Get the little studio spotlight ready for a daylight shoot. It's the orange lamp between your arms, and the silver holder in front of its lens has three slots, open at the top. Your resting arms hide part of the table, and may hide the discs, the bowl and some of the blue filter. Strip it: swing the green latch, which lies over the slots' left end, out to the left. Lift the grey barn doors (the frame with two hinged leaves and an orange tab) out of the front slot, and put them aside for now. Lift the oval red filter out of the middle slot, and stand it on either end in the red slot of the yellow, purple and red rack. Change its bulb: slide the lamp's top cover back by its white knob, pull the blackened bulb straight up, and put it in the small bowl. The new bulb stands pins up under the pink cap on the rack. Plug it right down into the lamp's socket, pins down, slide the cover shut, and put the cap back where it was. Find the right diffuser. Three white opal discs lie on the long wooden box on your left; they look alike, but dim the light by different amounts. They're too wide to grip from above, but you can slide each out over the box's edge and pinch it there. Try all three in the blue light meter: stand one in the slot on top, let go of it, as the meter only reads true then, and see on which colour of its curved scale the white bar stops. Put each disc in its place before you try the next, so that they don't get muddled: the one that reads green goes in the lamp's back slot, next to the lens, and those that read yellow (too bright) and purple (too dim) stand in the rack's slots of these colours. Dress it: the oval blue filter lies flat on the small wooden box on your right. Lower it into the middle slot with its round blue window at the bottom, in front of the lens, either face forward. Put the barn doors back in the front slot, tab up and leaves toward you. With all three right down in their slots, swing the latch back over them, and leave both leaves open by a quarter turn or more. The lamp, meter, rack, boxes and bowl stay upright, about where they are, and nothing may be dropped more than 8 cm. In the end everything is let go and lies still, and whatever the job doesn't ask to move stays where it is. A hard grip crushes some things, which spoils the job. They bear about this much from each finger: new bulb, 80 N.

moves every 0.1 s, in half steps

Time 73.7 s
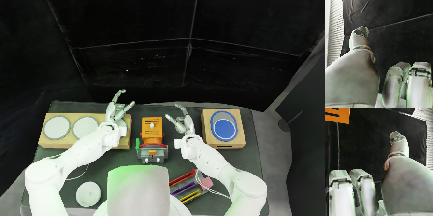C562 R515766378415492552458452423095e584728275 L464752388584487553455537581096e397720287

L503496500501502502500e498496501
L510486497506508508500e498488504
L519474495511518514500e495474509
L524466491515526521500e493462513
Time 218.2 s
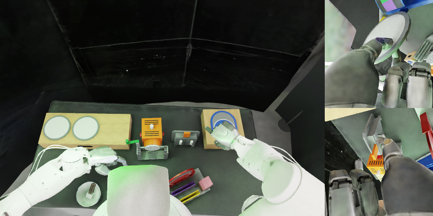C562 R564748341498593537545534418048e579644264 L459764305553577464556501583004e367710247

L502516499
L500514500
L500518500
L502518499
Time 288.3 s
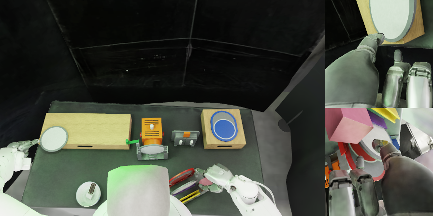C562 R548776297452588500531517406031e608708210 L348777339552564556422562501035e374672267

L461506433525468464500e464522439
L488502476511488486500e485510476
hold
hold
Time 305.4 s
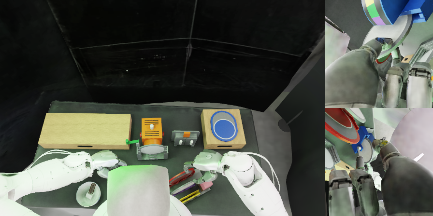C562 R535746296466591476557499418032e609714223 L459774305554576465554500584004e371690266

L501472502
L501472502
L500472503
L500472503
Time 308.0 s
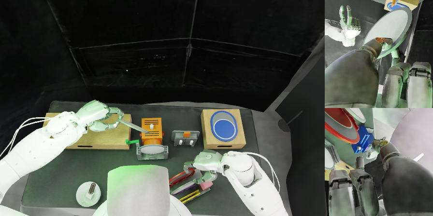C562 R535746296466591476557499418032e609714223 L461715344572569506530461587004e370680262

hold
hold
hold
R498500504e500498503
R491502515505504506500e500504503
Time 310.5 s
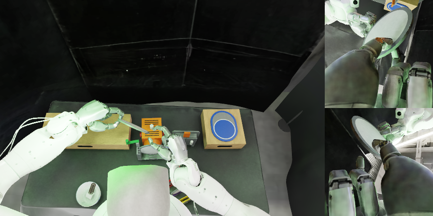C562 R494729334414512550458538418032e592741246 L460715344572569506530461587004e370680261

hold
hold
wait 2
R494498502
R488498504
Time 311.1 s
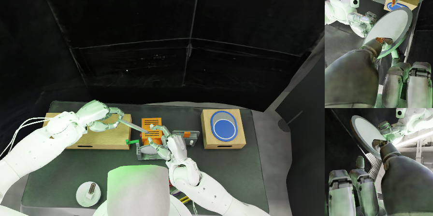C562 R494729335414512550457538418032e591742247 L460715344572569506530461587004e370680261

R487498506
R488498504
R490496503502498499500
R491498502e486514496
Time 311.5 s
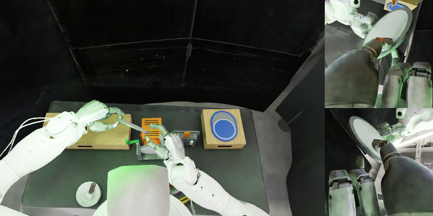C562 R491728336414512550458538418032e589743248 L460715344572569506530461587004e370680261

R493498503e485516494
R493498503
R493498503
R493498503
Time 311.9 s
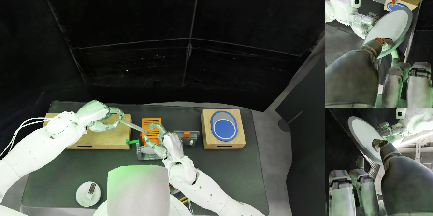C562 R490728336414512550458538418032e587745248 L460715344572569506530461587004e370680261

R496498501
R496498501
R493500501
R491500502
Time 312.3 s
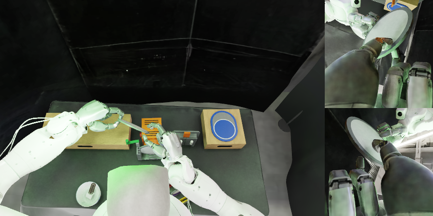C562 R489727337414512550458539418032e586746249 L460715344572569506530461587004e370680261

R493498503
R494498502
R494498502
R493498503e490510498
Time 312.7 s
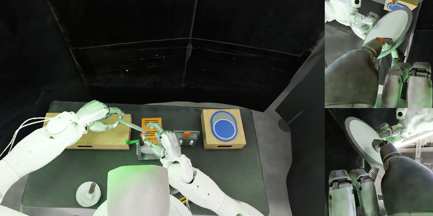C562 R487727337414512550458538418032e585747250 L460715344572569506530461587004e370680261

R494500502e491510495
R497500500500498500468
R500500500500498500468
R500500500500500500493
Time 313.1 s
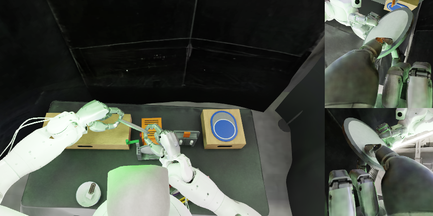C562 R487727337414512549459538417004e584748249 L461715344572569506530461587004e370680261

hold
hold
hold
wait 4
L500500500500500500527
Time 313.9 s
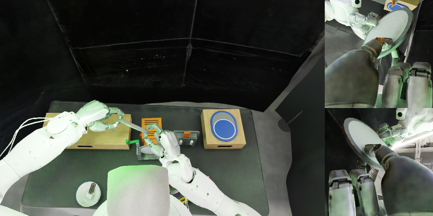C562 R487727337414512549458538418004e584748249 L461715344572569506530461587006e370680261

L500500500500500500527
L500500500500500500518
hold
hold
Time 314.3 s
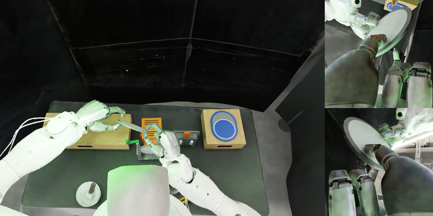C562 R487727337414512549458538418003e584748249 L460715344572569506530461587025e370680261

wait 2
L496498501
L491496502
L491496502
L491496502
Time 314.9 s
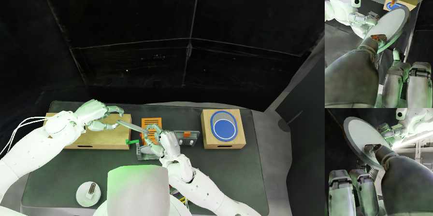C562 R487727337414512549458538418003e584748249 L459714345572569506530461587025e369680261

L493496501
L494496502
L494496502
L496496501
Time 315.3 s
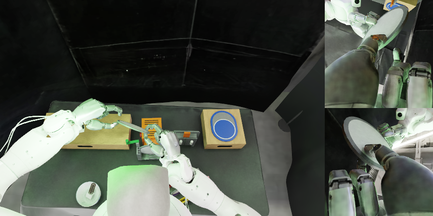C562 R487727337414512549458538418003e584748249 L458714345572569506530461587025e369680260

L496496501
L493496501
L493498501
L494498502
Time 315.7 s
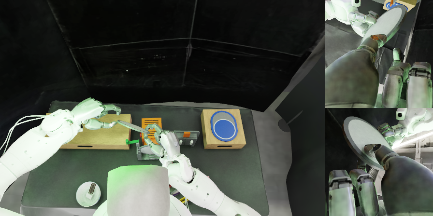C562 R487727337414512549458538418003e584748249 L456713345572569506530461587026e369681260

L496498501
L494496499
L494496499
hold
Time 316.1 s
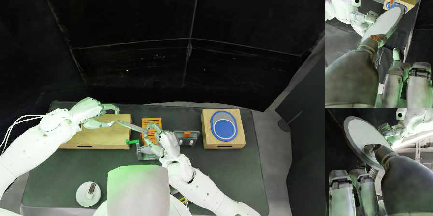C562 R487727337414512549458538418003e584748249 L455712346572569506530461587026e369681259

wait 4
R503500500e503500497
R508500501500500497500e502502490
R517502499499498496500e502504480
R524504498e504506471
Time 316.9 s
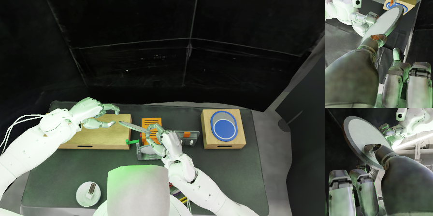C562 R489727337414514548460539417003e584748246 L455712345572569506530461587026e369681259

R533506496499498496500e503508462
R542508494498496494500e505508452
R549512491497496493500e506506447
R555516486497496490500e505504439
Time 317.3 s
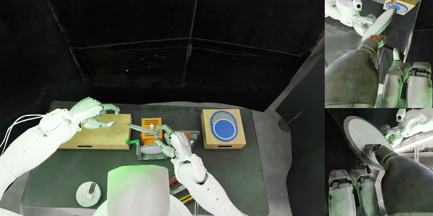C562 R499729336413519546464540416003e585750236 L455712345572569506530461587026e369681259

R562520478496494488500e505500434
R566522470494490487500e507494430
R567524461493490485500e509488428
R567526453493488485500e508484427
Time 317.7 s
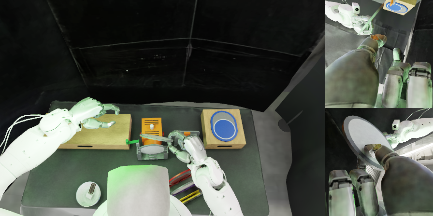C562 R513733329413530539475540412003e586748221 L455712345572569506530461587026e369681259

R568526445492486484500e508478427
R566524439489486483500e509472428
R561522430489484483500e510466433
R556518423486480483500e510462436
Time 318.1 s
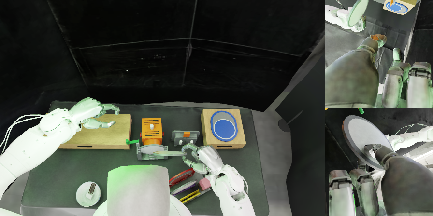C562 R527738315414544525491535407003e588742206 L455712345572569506530461587026e369681259

R551514423486480483500e507460442
R545508422486482486500e508458447
R539504424484482487500e508456452
R533500429484480487500e507460461
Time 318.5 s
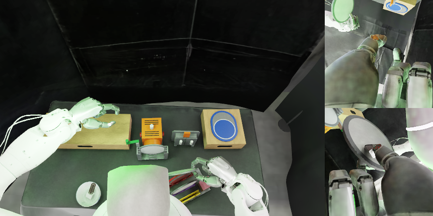C562 R536739299417555507508525403003e590733196 L455712345572569506530461587026e369681259

R525498436486482489500e506462469
R519496444488486492500e506466472
R515494455489488493500e504472479
R512494467492490496500e503480487
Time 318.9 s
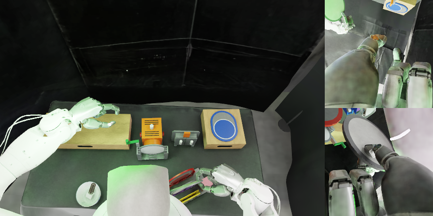C562 R540739288420560494519516403003e591727190 L455712345572569506530461587026e369681259

R506496482496494498500e502488493
R502500493e500494497
hold
hold
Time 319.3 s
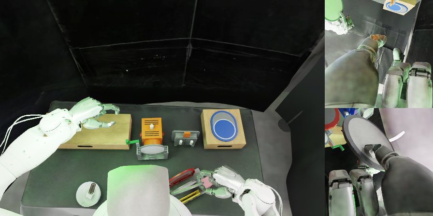C562 R540738286421560492521514403003e591725190 L455712345572569506530461587026e369681259

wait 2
R503514503501502494500e503496500
R511550507502502483500e511484501
R519590508504500471500e523470507
R523614500508494462500e529462510
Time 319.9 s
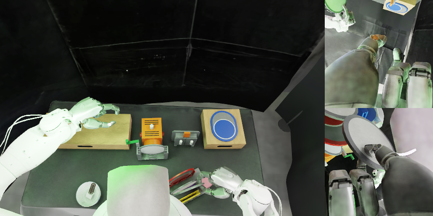C562 R544752287432573494523514404003e594721191 L455712345572569506530461587026e369681259

R524618485508488462500e529460513
R520600476509486470500e523466512
R510562481505488481500e515478509
R504524492499494493500e507492505
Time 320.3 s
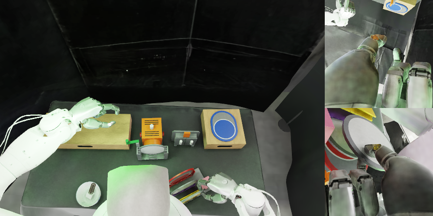C562 R547769284447585493533513407003e598716193 L455712345572569506530461587026e369681259

R502504499
hold
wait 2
R500506500503502500500
R500512500504504502500
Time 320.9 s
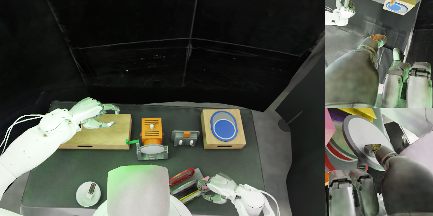C562 R547770284447585494533514407003e598715193 L455712345572569506530461587026e369681259

R500516500e515474509
R498514501503502500500e523466515
R499512498503502500500
R499508498
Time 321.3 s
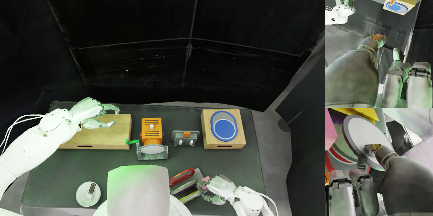C562 R547773284446584497531516406003e601711195 L455712345572569506530461587026e369681259

R500508500e514478514
R501510502e519472520
R500510500
R500508500
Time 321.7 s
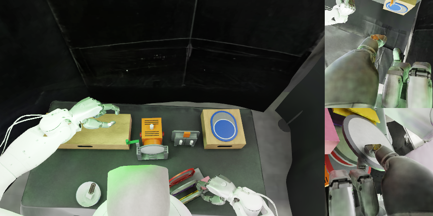C562 R547774284446584497531516406003e603709197 L455712345572569506530461587026e369681259

R500508500
R500508500e514478517
R501506502e515476521
R500508500
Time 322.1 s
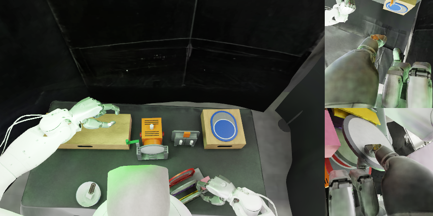C562 R547776284446584497531516406003e605706200 L455712345572569506530461587026e369681259

R500508500
R500508500
R500508500
R501508502
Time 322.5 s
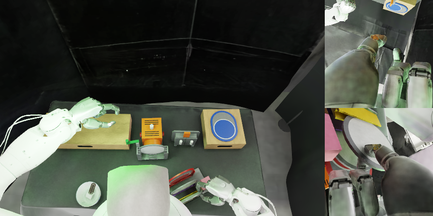C562 R547778284446584497531516406003e606705201 L455712345572569506530461587026e369681259

R501506502e507490512
R498502501e506490511
hold
hold
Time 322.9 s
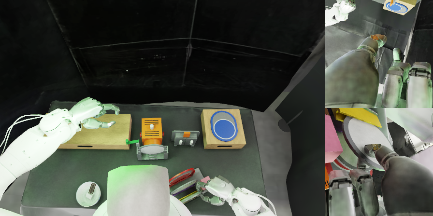C562 R547778284446584497531516406003e606704202 L455712345572569506530461587026e369681259

hold
R500500500501502502515
R500500500501502502515
R500500500500500500509
hold
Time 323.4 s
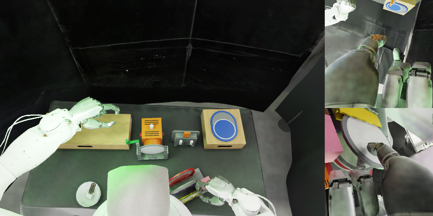C562 R547778284446584497531517406013e606704202 L455712345572569506530461587026e369681259

hold
hold
hold
R508492504500500500519
R515482506500500500519
